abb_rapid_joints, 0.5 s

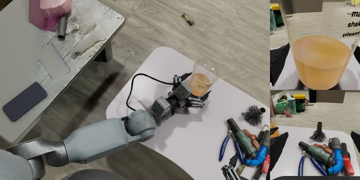R joints -97 73 30 130 13 -13 1, 424 -201 138, 96 16 -24, 16 -99 -1, 92. L joints 52 -73 6 -84 -21 -2 -16, 606 43 14, 95 -27 -19, -27 -96 0, 92. Camera 134 11 930, 31 22 -93, 58 -82 0
T_ROB_R: MoveAbsJ [-96.6,73.2,30.2,129.5,13.2,-12.9,0.7], vmax, fine, tool0;
T_ROB_R: g_MoveTo 92.2;
T_ROB_L: MoveAbsJ [52.2,-72.9,5.7,-83.6,-20.9,-2.2,-16.4], vmax, fine, tool0;
T_ROB_L: g_MoveTo 91.9;

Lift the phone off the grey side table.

T_ROB_L: MoveAbsJ [57.4,-69.7,5.3,-91.0,-20.6,-1.4,-18.2], vmax, fine, tool0;
T_ROB_L: g_MoveTo 92.2;
